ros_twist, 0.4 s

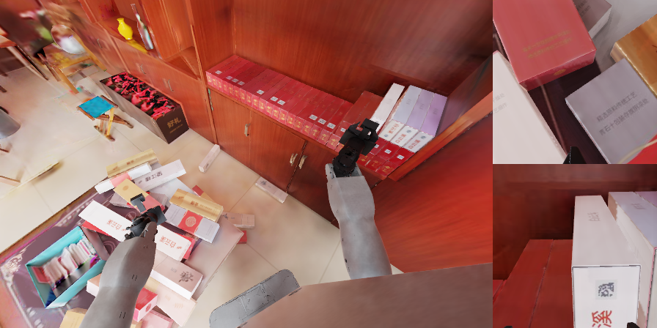R 435 -582 511, 43 -90 8, -90 -44 -1, 51. L 594 261 227, 60 7 -80, 12 -99 1, 0. Base. Head -26 55. Camera 180 28 998, 51 -25 -82, -44 -90 0

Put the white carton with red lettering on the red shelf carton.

finished: true
